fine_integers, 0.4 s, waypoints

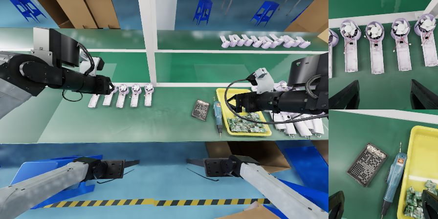R 258 -311 222, 55 10 -83, 18 -98 0, 90. L 330 265 222, 55 -3 -83, -7 -100 -1, 59. Camera 51 12 545, 46 -2 -89, -1 -100 2
25837,-31082,22187,-29388,-2577,-9032,9030,32963,26477,22160,29942,-1080,9036,5935

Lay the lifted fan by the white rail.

done
